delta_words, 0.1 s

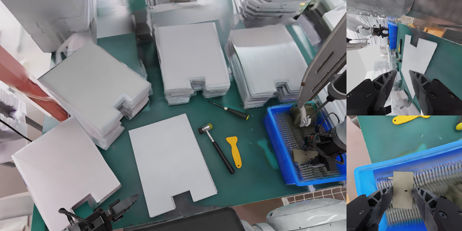R 465 708 166, -12 99 -8, 11 9 99, 44. L -120 685 28, 75 34 57, -28 94 -20, 30. Camera 790, 0 91 41, 100 0 0

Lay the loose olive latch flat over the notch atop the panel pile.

R right 1 up 21 away 1 tipaway 0 close 3 L right 0 tipaway 0 open 1
